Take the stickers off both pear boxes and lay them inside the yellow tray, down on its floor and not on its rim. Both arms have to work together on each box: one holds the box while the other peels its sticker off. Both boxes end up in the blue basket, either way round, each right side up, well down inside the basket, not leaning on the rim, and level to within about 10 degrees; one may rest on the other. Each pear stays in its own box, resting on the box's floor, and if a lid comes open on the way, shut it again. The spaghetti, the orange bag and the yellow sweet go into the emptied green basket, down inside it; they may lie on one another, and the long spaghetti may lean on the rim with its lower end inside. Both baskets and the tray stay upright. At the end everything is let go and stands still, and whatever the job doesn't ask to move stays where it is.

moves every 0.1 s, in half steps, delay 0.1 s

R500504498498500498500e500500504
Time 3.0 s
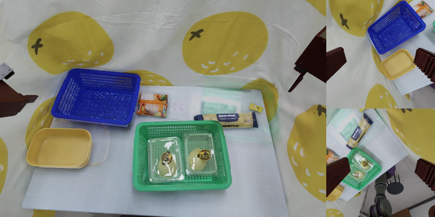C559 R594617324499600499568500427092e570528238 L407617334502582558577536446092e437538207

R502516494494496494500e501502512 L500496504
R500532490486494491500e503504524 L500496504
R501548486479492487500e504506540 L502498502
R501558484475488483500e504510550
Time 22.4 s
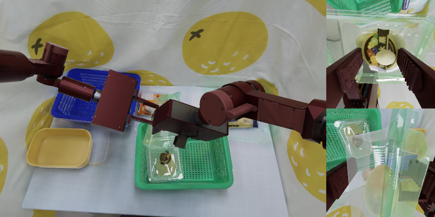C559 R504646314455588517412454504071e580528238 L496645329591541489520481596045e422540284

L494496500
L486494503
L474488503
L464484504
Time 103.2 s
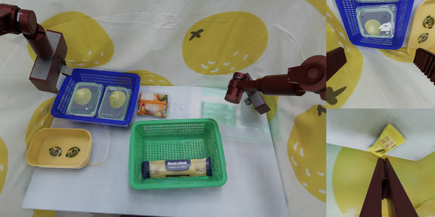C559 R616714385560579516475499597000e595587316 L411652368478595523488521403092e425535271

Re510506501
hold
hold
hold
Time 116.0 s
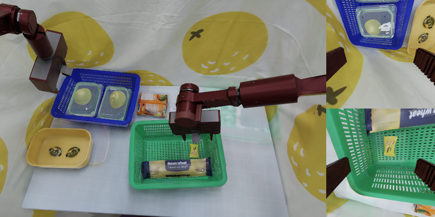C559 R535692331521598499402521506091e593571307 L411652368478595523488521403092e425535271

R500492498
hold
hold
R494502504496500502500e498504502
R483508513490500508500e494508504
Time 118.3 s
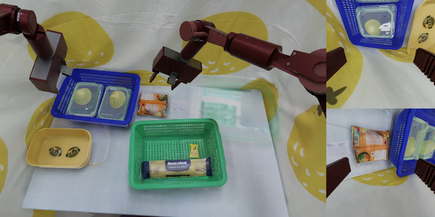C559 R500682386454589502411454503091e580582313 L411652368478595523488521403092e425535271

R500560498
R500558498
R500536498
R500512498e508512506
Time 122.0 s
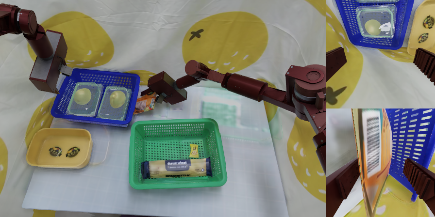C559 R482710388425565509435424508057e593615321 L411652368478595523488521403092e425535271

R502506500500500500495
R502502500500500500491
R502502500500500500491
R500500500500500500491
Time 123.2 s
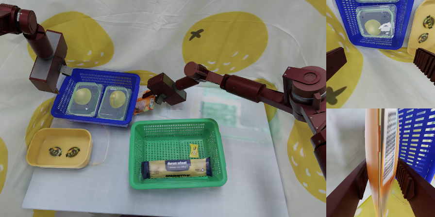C559 R482711388425566509435424508033e592617321 L411652368478595523488521403092e425535271

R500500498500500500506
hold
hold
hold
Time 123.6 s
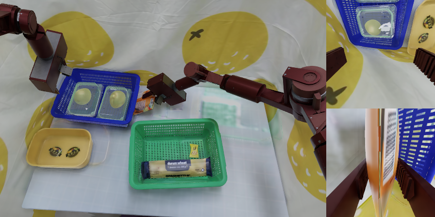C559 R482711388425565509435424508033e592616321 L411652368478595523488521403092e425535271

hold
R510496500
R520490499
R534470496500500494500
R542452496500500490500
R534420498497500476500
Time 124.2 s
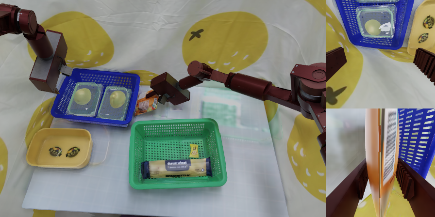C559 R488706387427568509432427508033e593607320 L411652368478595523488521403092e425535271

R526392499496500464500
R516376501498498460500
R516380501498498458500
R508406502498498468500
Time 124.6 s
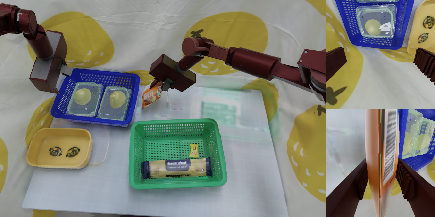C559 R493686387446584505417446512033e586588316 L411652368478595523488521403092e425535271

R504440500499500480500
R502472500500500490500
R500492500e502502500
hold
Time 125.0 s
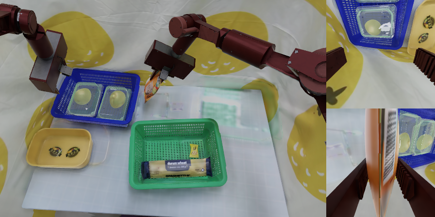C559 R494674387458591505410457511033e577580311 L411652368478595523488521403092e425535271

hold
hold
R498500494e500496498
R489496479500494502500e502486494
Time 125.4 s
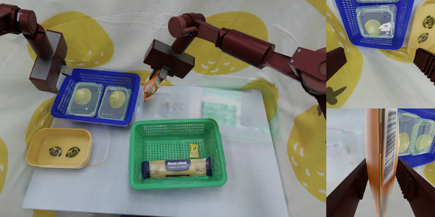C559 R493674386458590505410457511033e577580311 L411652368478595523488521403092e425535271

R480492457500486506500e501476488
R475488439498482508500e503464482
R472484421497480510500e501456476
R478486411499480510500e503446470
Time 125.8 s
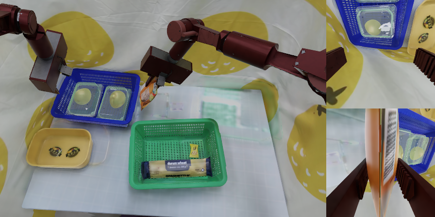C559 R489673376453588499412453502033e578575309 L411652368478595523488521403092e425535271

R485488403499482510500e504440462
R495488400497484510500e504438458
R505490402497488510500e502438452
R516494411499494510500e504440450
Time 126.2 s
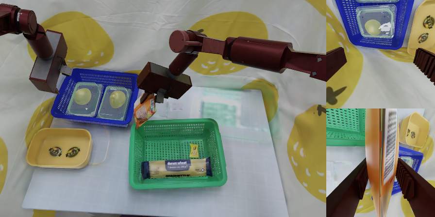C559 R486671354447584490416446491033e579563301 L411652368478595523488521403092e425535271

R526496419499500510500e503442448
R535498432500504508500e501446446
R541500442500508504500e501450446
R544500454502510502500e502456450
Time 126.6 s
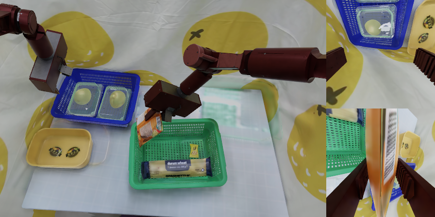C559 R493671336441580490420440492033e579550289 L411652368478595523488521403092e425535271

R542500466502512502500e502464454
R537500476502512502500e500472462
R529502483504508500500e501478470
R518500491e501488484
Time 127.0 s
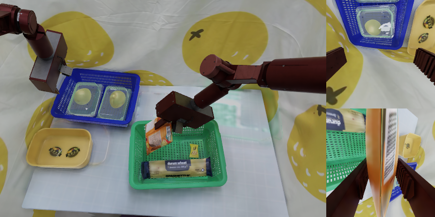C559 R500671330440580495420440496033e579544281 L411652368478595523488521403092e425535271

R508500498e500496494
hold
hold
hold
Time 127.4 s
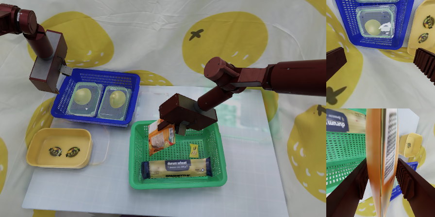C559 R502671330440580497420440496033e579543280 L411652368478595523488521403092e425535271

hold
R494520500
R490544500
R484582497
R478612497e506570586
R480602497e512572580
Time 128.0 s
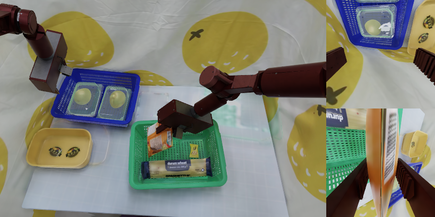C559 R500683331440580498420440496033e579549287 L411652368478595523488521403092e425535271

R486588497
R494554496
R498526498
R502512498500500500532
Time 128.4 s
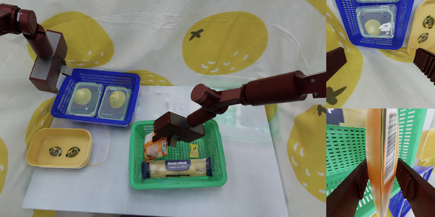C559 R496698330439579498421439498033e580560299 L411652368478595523488521403092e425535271

R502504500500500500532
R500500500500500500513
hold
hold
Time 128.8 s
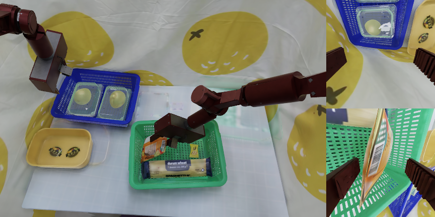C559 R497699330440580498420440497064e580561300 L411652368478595523488521403092e425535271

hold
R508504500
R516508501
R528514501
R538518502
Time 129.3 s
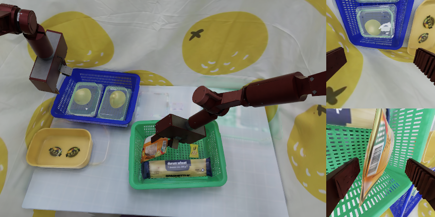C559 R500701330440580497420440496064e583562301 L411652368478595523488521403092e425535271

R542522502e549518518
R544522502e551520517
R542508502
R536494502
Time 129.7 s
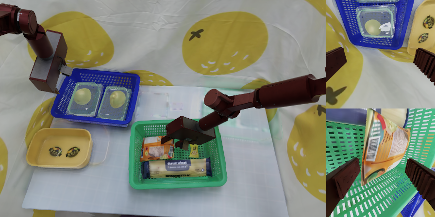C559 R508705330440580497420440497064e591564303 L411652368478595523488521403092e425535271

R524446503
R514404501
R510390503
R508386504
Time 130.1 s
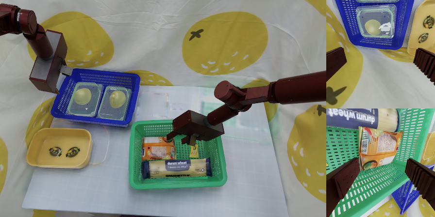C559 R513692330440580497420440497064e594556295 L411652368478595523488521403092e425535271

R506414502
R504440502
R502470502
R500490502
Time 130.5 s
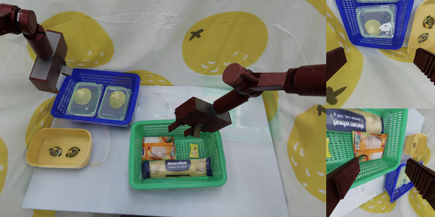C559 R514674330440580497420440496064e594545284 L411652368478595523488521403092e425535271

hold
hold
hold
hold
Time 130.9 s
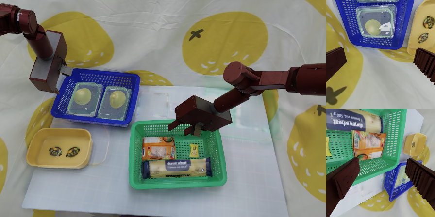C559 R514674330440580497420440496064e594545283 L411652368478595523488521403092e425535271

hold
hold
hold
hold
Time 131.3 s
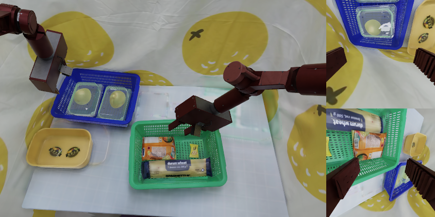C559 R514674330440580497420440496064e594545283 L411652368478595523488521403092e425535271

hold
hold
hold
hold
